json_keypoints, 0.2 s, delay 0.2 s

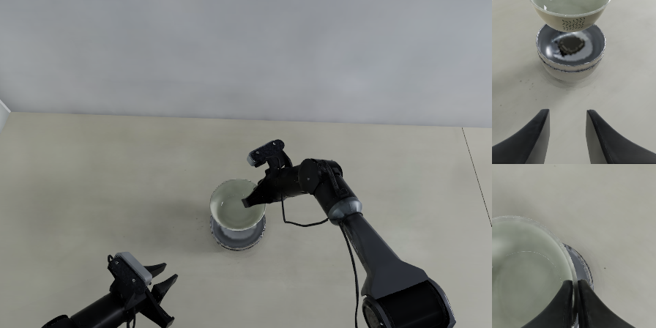R 409 -52 174, 26 47 -85, 61 -76 -23, 4. L 205 131 189, 62 -50 -60, -63 -78 0, 27. Camera 47 -41 931, 49 3 -87, 5 -100 -1
{"right": {"points": [377.9, -108.7, 275.0, 401.6, -43.3, 176.4, 416.3, -61.7, 170.7]}, "left": {"points": [130.7, 191.8, 261.3, 190.3, 113.1, 189.0, 220.0, 149.9, 189.0]}}

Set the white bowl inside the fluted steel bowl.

{"right": {"points": [373.3, -106.7, 276.4, 399.2, -41.9, 178.3, 411.5, -57.0, 173.6]}, "left": {"points": [130.8, 191.8, 261.3, 190.2, 112.9, 189.1, 220.3, 150.1, 189.1]}}
